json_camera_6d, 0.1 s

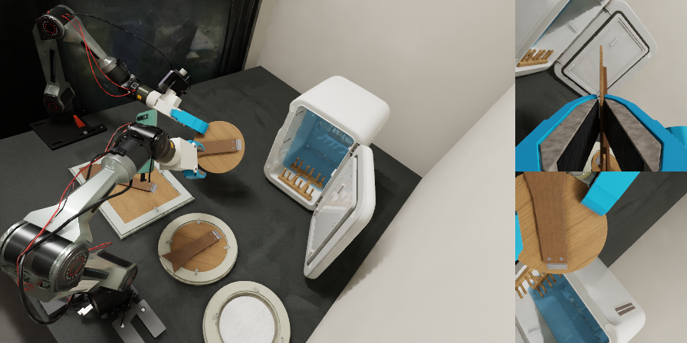R -170 -27 890, 20 9 98, -7 -99 10, 58. L -169 -137 998, 87 48 -13, -10 -8 -99, 3. Camera 863, 27 -67 -69
{"right": {"position": [-0.170, -0.027, 0.890], "rotation": [-0.978, 0.091, 0.189, -0.072, -0.992, 0.103], "gripper": 0.058}, "left": {"position": [-0.169, -0.137, 0.998], "rotation": [0.490, -0.871, 0.019, -0.105, -0.080, -0.991], "gripper": 0.003}}

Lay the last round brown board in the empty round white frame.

{"right": {"position": [-0.150, -0.057, 0.909], "rotation": [-0.974, 0.092, 0.206, -0.076, -0.994, 0.081], "gripper": 0.059}, "left": {"position": [-0.169, -0.137, 0.998], "rotation": [0.490, -0.871, 0.019, -0.105, -0.080, -0.991], "gripper": 0.000}}
